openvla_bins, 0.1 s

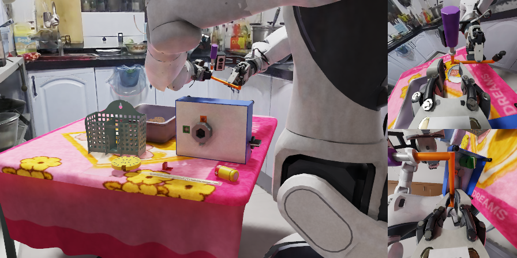R 125 -157 1226, -56 50 -66, -6 77 64, 9. L 45 -199 1212, 50 -17 85, 82 40 -41, 31. Camera 395, 0 -96 -28

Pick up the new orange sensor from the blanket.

128 128 128 128 128 128 0 131 127 132 128 126 128 61
